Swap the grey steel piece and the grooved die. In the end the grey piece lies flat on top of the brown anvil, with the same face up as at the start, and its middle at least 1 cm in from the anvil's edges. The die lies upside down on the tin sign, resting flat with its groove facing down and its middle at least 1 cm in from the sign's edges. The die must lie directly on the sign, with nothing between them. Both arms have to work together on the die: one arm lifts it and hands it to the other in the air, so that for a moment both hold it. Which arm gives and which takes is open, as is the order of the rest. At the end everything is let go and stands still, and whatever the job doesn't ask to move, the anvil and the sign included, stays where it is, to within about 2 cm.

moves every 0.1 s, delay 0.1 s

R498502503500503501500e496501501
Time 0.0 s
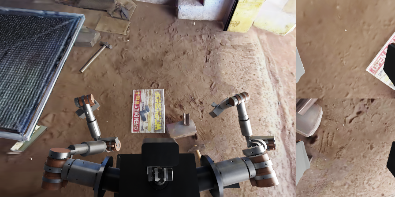C560 R613798392498597525576485564072e649773324 L392798393500597525577484562072e422777324

R495507513499510503500e486504506
R488516523497517506500e472507511
R479525529495523508500e460509515
R469532530492527508500e450508518
R459536527491527507500e442505521
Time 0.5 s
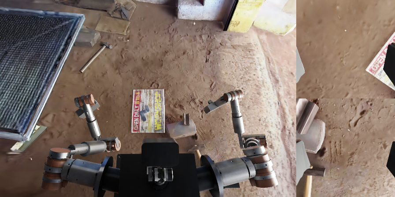C560 R607808401496598519592497539072e638776327 L392798393500597525577484562072e422777324

R451537522490525504500e439501520
R446535515490522502500e439496520
R445529509491517500500e443492517
R450522503492513498500e451490514
R460514501495508497500e462490510
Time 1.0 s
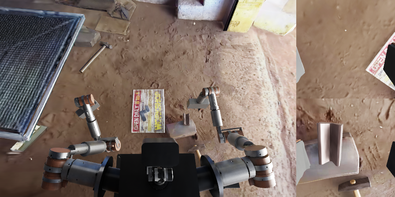C560 R581826408497600503600503498072e609776336 L392798392500597525577484562072e422777324

R476506501498504498500e477493506
R491501501e491497503
hold
R502499502
R502499502
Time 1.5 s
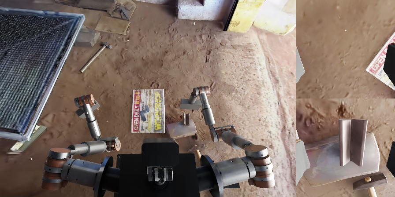C560 R572830408498600499600501492072e599774337 L392798392500597525577484562072e422777324

R502499501
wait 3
R502517500e500502497
R506550496e502508489
R508557491e503510487
R505530491e502505493
R501508496
hold
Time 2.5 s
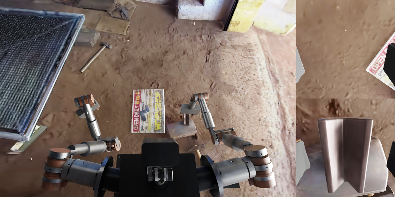C560 R574847406499600499600501491072e600777334 L392798392500597525577484562072e422777324

hold
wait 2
R500509500e499499501
R499527500e499499501
R499531499e499499502
R499516498e499499502
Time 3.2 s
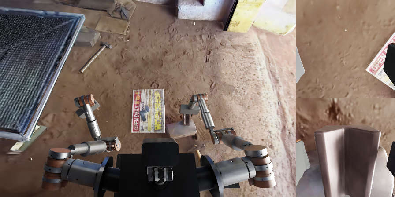C560 R574853408499600500600501491072e600776334 L392798392500597525577484562072e422777324

R500503499
hold
hold
hold
R500500500500499500460
R500500500500499500460
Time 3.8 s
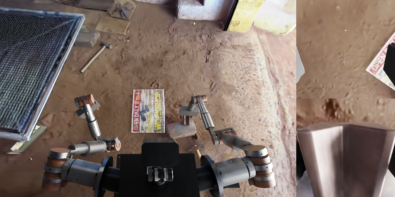C560 R574856407499600500600501491063e600776334 L392798392500597525577484562072e422777324

R500500500500500500460
R500500500500500500460
R500500500500500500460
R500493500
R500487500
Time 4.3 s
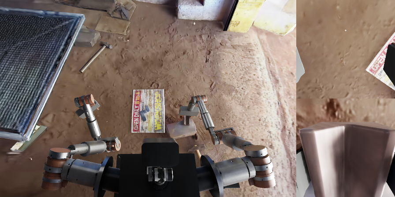C560 R574855406499600499600501492055e600776334 L392798392500597525577484562072e422777324

R500478501
R500470501
R499481502
R500495502
hold
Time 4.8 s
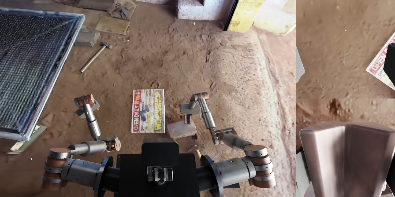C560 R574846406499600499600501493054e601776334 L392798392500597525577484562072e422777324

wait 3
R494498500499501502490e497499501
R480494500498503508490e491498502
R461488502497506516490e484497502
R444480503496509524490e477496501
R434469505495511531490e472495501
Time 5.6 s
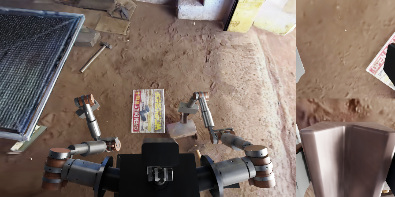C560 R563843407483598496598517486054e597775335 L392798392500597525577484562072e422777324

R428458508495512536490e468493500
R428448512495514538490e466491500
R434439515495515540490e465490500
R445433518495515541490e466488499
R458433520495515539490e468488499
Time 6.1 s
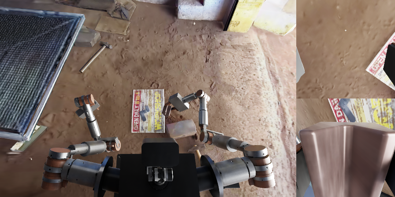C560 R528817413424565500560570461054e580771335 L392798392500597525577484562072e422777324

R471437520495515536490e471488498
R483445518496514532490e474489497
R492456515497512526490e479491497
R498468511497509519490e485493498
R500482506498505512490e491496499
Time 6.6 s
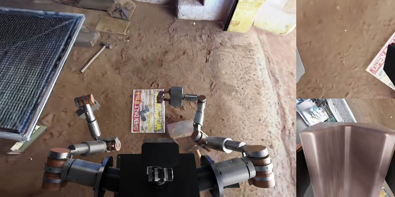C560 R517788422403514520502585448054e568766334 L392798392500597525577484562072e422777324

R500493502499502505490e496498499
hold
hold
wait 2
L501499504501500500500e499500500
L506497516505501499500e496501500
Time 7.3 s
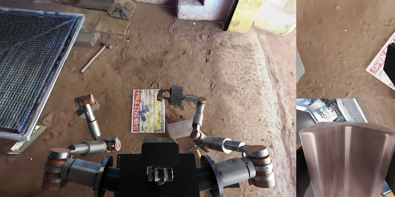C560 R517785423403508523494585447054e566765334 L392798393500597525577484562072e421777324

L514494530510502498500e492503500
L524490541513503496500e488504500
L536486548515505493500e485504501
L548483551517506489500e482505501
L562480548517506485500e480505500
